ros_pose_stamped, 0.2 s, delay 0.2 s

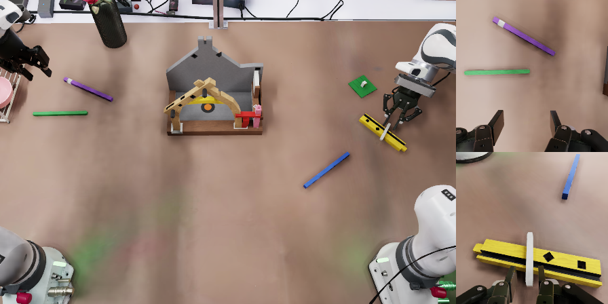R 480 -590 29, -59 37 -71, 54 84 -2, 29. L 517 535 261, 0 -25 -97, 2 -97 25, 59. Camera -188 0 1147, 45 -2 -89, -1 -100 1
right_pose: {position: {x: 0.4795, y: -0.5898, z: 0.0288}, orientation: {x: -0.264, y: -0.887, z: -0.099, w: 0.364}}
right_gripper: {position: 0.0294}
left_pose: {position: {x: 0.5173, y: 0.5353, z: 0.2611}, orientation: {x: 0.992, y: 0.009, z: 0.001, w: 0.123}}
left_gripper: {position: 0.0595}

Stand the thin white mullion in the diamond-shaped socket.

right_pose: {position: {x: 0.4810, y: -0.5884, z: 0.0247}, orientation: {x: -0.264, y: -0.888, z: -0.105, w: 0.362}}
right_gripper: {position: 0.0264}
left_pose: {position: {x: 0.5173, y: 0.5353, z: 0.2612}, orientation: {x: 0.992, y: 0.010, z: 0.001, w: 0.124}}
left_gripper: {position: 0.0597}
